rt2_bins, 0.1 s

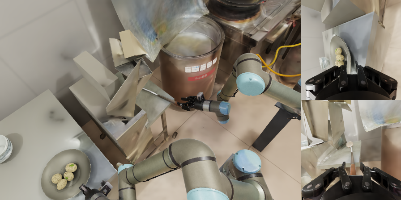R 534 161 709, 90 32 -30, 25 -94 -25, 55. L 464 936 846, 74 19 -64, -65 -3 -76, 29. Camera 3 750 1899, 48 -31 -82, -68 -73 -12

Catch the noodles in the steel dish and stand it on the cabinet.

0 119 125 139 128 128 128 94 117 125 137 128 128 128 173
